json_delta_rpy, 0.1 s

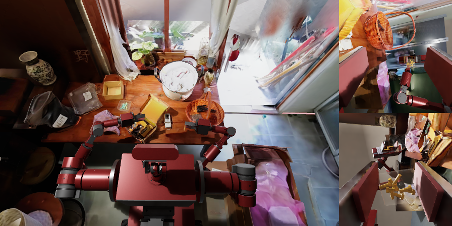R 402 -164 247, 18 98 -8, 5 -9 -99, 36. L 452 133 248, 31 -94 -16, -16 -22 96, 58. Camera -160 -45 1350, 51 0 -86, 1 -100 1

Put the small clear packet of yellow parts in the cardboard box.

{"right": {"position": {"x": 2.7, "y": 5.5, "z": 0.1}, "grip": 0.27}, "left": {"position": {"x": -0.8, "y": -3.7, "z": 0.6}, "rotation": {"roll": -0.5, "pitch": 0.2, "yaw": -0.5}}}
